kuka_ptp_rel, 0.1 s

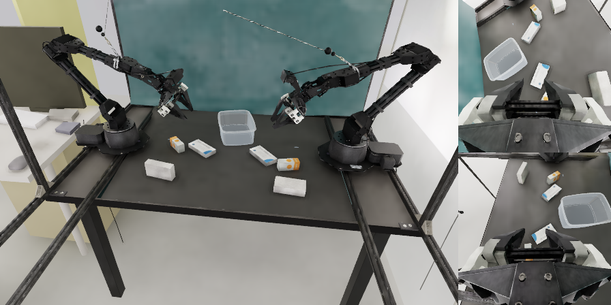R joints 10 -38 58 0 23 1, -48 -168 186, -13 73 -67, 99 15 -2, 47. L joints 2 -36 57 0 25 25, 7 164 171, 1 -70 -71, -92 27 -28, 47. Camera -985 -125 665, 83 11 -55, 13 -99 0

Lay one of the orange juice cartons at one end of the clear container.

R: PTP_REL {A1 0.70, A2 2.04, A3 -1.06, A4 -0.13, A5 3.04, A6 0.55}
R: GRIP(46.4)
L: PTP_REL {A1 0.06, A2 1.71, A3 -1.09, A4 0.00, A5 3.16, A6 2.15}
L: GRIP(45.9)
